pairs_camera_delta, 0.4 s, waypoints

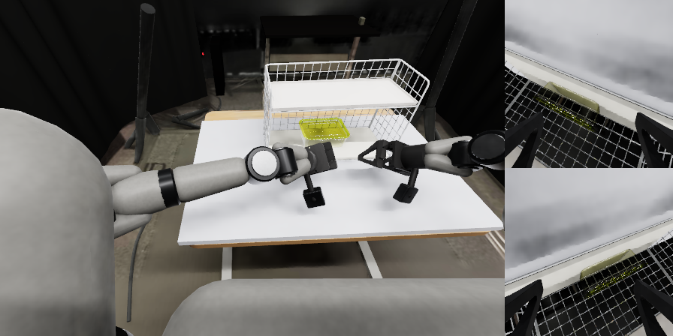R 334 -20 623, -45 5 89, -88 -18 -44, 89. L 159 -13 617, 39 2 92, -89 26 38, 89. Base. Camera 500, 0 -70 -72

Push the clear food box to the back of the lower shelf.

done
